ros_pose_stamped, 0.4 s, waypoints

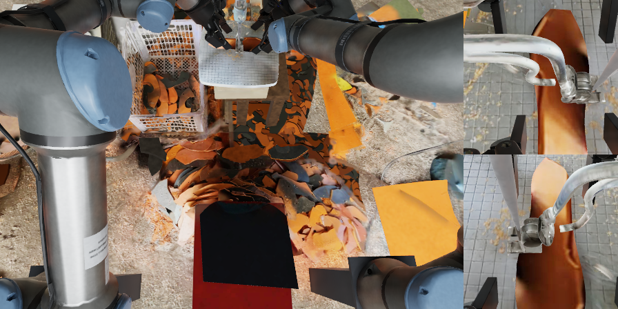R 730 -100 14, 1 62 -79, 100 -2 0, 87. L 730 -22 25, -3 -56 -83, -100 5 1, 59. Camera 74 -9 758, 35 -2 -94, -2 -100 1
right_pose: {position: {x: 0.7304, y: -0.1004, z: 0.0142}, orientation: {x: -0.676, y: -0.661, z: -0.233, w: 0.228}}
right_gripper: {position: 0.0871}
left_pose: {position: {x: 0.7297, y: -0.0216, z: 0.0251}, orientation: {x: 0.661, y: -0.691, z: 0.199, w: 0.214}}
left_gripper: {position: 0.0591}

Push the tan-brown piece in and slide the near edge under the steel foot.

right_pose: {position: {x: 0.7261, y: -0.1015, z: 0.0123}, orientation: {x: -0.676, y: -0.661, z: -0.233, w: 0.228}}
right_gripper: {position: 0.0724}
left_pose: {position: {x: 0.7302, y: -0.0216, z: 0.0252}, orientation: {x: 0.662, y: -0.691, z: 0.199, w: 0.215}}
left_gripper: {position: 0.0588}
